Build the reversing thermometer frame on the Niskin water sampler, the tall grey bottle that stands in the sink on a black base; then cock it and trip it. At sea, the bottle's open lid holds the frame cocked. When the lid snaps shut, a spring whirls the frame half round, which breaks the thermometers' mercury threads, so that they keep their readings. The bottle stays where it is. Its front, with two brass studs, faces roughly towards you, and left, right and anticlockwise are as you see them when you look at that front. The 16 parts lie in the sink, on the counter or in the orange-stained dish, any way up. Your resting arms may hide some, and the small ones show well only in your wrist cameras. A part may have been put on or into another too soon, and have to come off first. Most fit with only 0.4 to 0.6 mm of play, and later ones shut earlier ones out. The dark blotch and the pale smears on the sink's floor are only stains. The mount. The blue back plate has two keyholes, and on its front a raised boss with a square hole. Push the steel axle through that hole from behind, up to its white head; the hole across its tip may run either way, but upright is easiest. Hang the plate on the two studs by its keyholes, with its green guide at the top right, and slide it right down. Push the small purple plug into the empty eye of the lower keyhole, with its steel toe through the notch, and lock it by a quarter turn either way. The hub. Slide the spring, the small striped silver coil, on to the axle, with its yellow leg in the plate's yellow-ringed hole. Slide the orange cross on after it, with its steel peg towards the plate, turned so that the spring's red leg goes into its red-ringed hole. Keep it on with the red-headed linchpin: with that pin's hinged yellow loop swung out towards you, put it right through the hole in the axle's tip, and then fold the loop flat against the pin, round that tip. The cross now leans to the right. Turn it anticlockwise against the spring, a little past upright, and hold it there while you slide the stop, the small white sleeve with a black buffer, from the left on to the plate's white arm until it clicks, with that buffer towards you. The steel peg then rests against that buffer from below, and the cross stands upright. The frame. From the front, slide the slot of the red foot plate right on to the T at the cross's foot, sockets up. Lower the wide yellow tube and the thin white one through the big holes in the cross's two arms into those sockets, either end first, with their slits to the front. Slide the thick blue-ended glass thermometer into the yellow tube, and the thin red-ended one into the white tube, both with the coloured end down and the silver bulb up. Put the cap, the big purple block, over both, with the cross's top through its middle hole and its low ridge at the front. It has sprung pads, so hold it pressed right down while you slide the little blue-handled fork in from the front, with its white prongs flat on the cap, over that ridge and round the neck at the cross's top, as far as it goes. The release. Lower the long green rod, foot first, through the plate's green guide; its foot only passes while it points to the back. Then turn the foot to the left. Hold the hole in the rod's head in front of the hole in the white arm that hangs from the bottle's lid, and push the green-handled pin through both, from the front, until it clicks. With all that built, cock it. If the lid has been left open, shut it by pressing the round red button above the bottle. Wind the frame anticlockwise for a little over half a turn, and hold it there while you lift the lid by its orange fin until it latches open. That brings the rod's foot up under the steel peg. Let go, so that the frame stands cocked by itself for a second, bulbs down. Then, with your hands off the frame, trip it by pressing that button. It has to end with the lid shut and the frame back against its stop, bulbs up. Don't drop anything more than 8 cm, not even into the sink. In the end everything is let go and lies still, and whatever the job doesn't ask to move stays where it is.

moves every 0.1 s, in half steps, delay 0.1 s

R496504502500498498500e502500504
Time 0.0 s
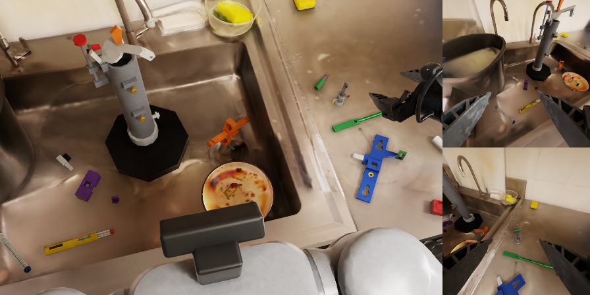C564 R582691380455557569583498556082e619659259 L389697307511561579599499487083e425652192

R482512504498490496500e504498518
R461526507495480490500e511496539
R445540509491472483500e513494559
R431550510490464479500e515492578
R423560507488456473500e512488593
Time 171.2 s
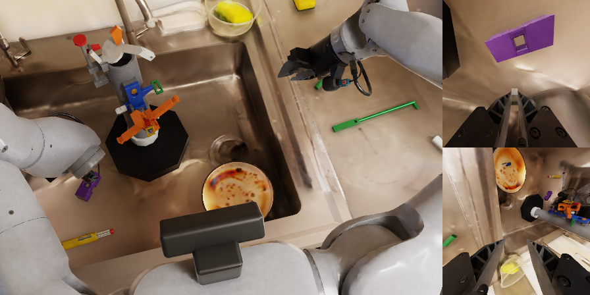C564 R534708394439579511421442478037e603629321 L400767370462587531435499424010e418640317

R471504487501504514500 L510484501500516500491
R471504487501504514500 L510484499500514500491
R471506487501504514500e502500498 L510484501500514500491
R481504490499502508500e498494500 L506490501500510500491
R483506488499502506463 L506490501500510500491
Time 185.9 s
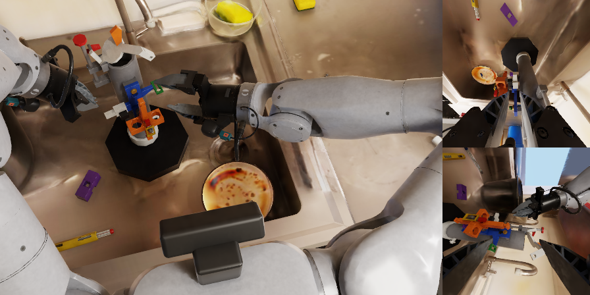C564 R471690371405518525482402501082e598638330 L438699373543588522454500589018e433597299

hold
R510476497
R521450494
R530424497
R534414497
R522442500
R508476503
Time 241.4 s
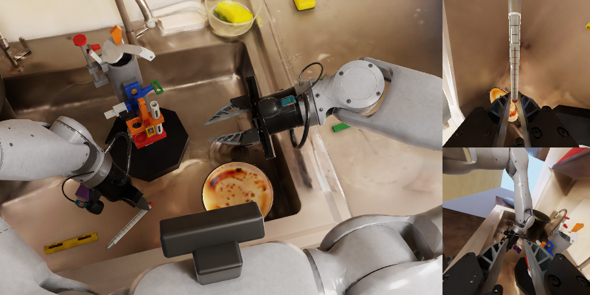C564 R494675342405526485477470593026e613632308 L460749333555581480431557543011e405632304

R480502480505492506500 L498476502487484493490
R481504482504492504500 L496480500488488495490
R491506491 L498478502489486493490
R498504496 L500472500485480491490
L500472502485480493490
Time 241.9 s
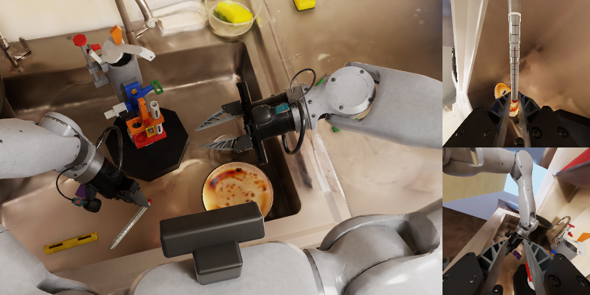C564 R491675339405524482475467591026e611630311 L461742333564574478430567523011e403631302

L502472502485482493490
L504470502485482491490
L502472502485482493490
L504474502485482493490
L506472503485480491490
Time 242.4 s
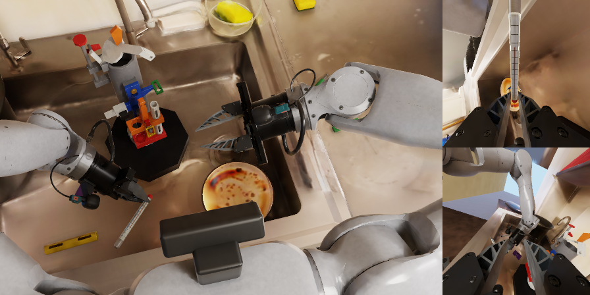C564 R491675339405524482474467591026e611630311 L462735333572567479433574504011e402630300

L504474502485482493490e512482505
L506476503483482492490e517478510
L508476501483482492490
L506476501485484493490
L510476501485484493490e515480507
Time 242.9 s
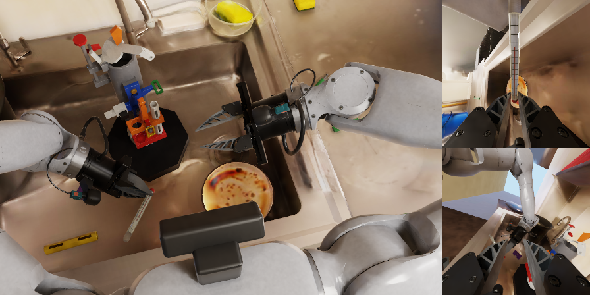C564 R491675339405524482474467591026e611630311 L464729334580557482440578481011e404627301

L512476501483480492490e521476512
L512478499484484495490
L512478499485484493490
L516478501483482492490
L514480499483484492490e525480514
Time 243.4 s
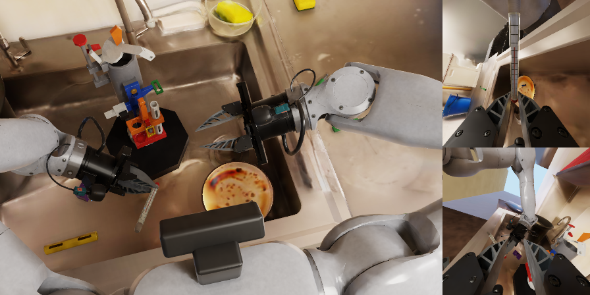C564 R491675339405524482474467591026e611630311 L469722336587548489452577458011e408623303

L516480499483484492490e529480517
L516482499483482492490
L516482499485484493490
L516482499483484492490
L520480502483482492490e529480513
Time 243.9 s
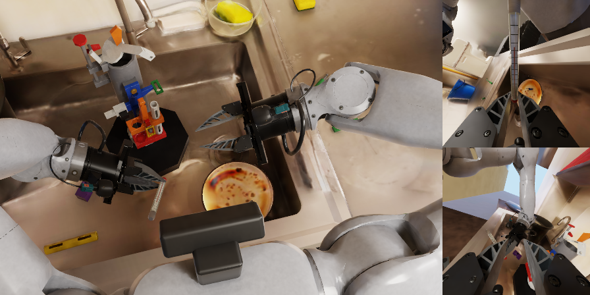C564 R491675339405524482474467591026e611630311 L473717337591541496465573441011e412619305

L518482500484484495490e531480513
L518482498482484494490
L518480502483482492490
L518482502483482492490
L518482502483482492490
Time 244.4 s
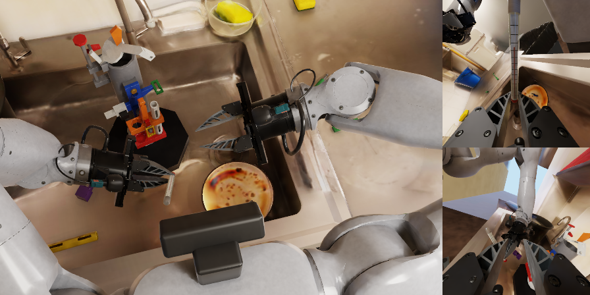C564 R491675339405524482474467591026e611630311 L478712338594534506481564426011e417616307

L520480500483482492490
L520480500485484493490
L518478504487484491490
L515478507487484489490
L515482507487486491490e474502480
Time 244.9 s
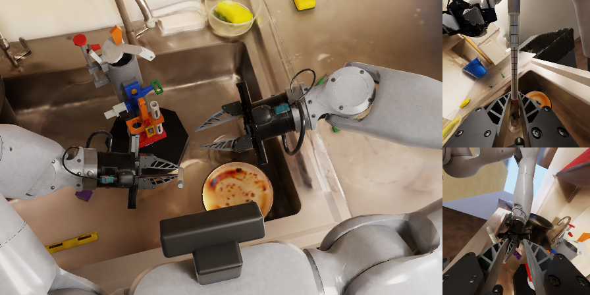C564 R491675339405524482474467591026e611630311 L482708339594530516497553415011e416614304

L513482507491488493490
L507486509492490495490
L503494512490490495490
L501494512490490495490e481508488
L501494510492490495490
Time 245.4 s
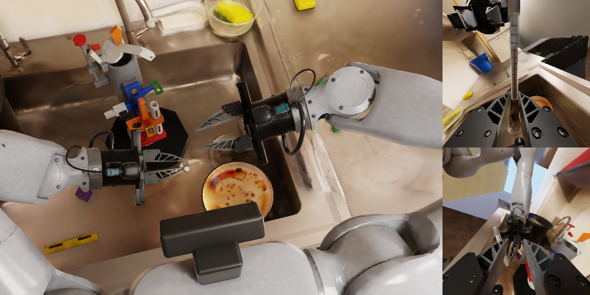C564 R491675339405524482474467591026e611630311 L484706342594527523509545411011e413614302

L501494510494492495490
L501496508494494495490
L499498506496496498490e471512481
L499498506496494498490e464516475
L497496512496492496490
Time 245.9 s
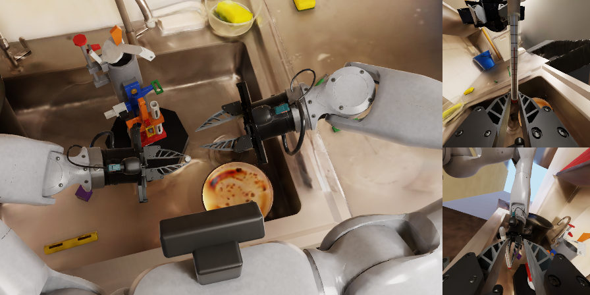C564 R491675339405524482474467591026e611630311 L484705345593526528516540410011e408616299

L497498506494494497490
L497500506494496497490e473516482
L497500506496496498490e464522475
L497496512498492496490
L497498510496494498490
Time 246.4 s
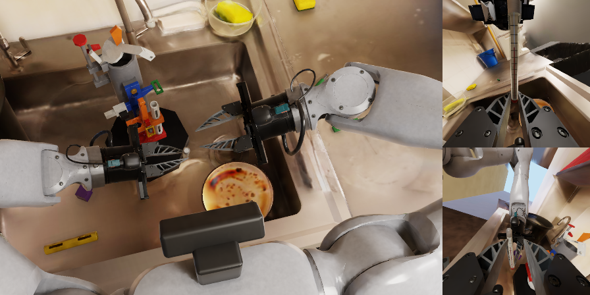C564 R491675339405524482474467591026e611630311 L484705346592525530520536409011e403619295

L497500506494494497490e474520480
L497500506496496498490e464526471
L497496510496494496490
L497498510496494496490
L498500504e483516485
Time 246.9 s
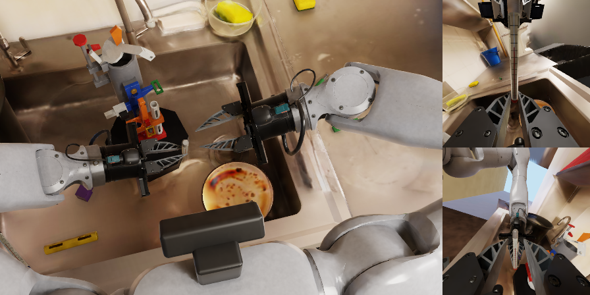C564 R491675339405524482474467591026e611630311 L483705348591524533525532408011e399622292

Le483514483
hold
hold
hold
hold
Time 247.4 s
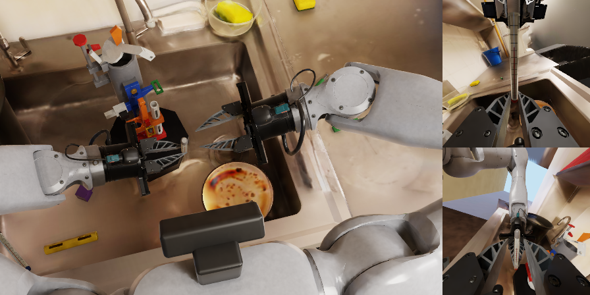C564 R491675339405524482474467591026e610630311 L483705348591524534525532409011e398624291

hold
R488502499498500498500
R478502496
R476504494
R480504494
R484504495498500498500
R490502497
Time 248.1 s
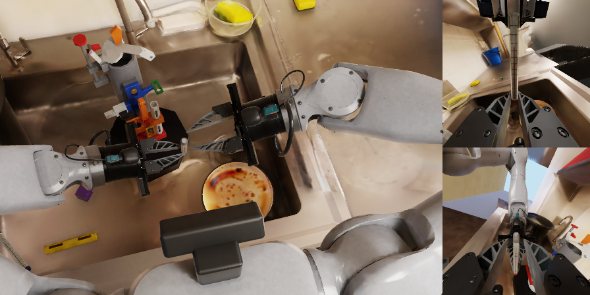C564 R486676339405525482474468591026e607627314 L483705348591524534525532409011e398624291

R490500497
R488502499
R488502497
R490502497
R492500497
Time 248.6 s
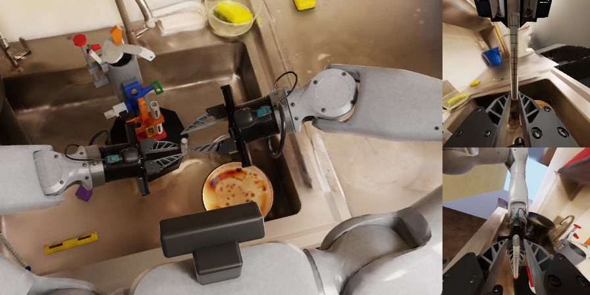C564 R484677338405525482474468591026e606625316 L483705348591524534525532409011e398624291

R496500498500500500474
R498498500500500500474
R498498500500500500487
R498498500500500500490
R498498500500500500490
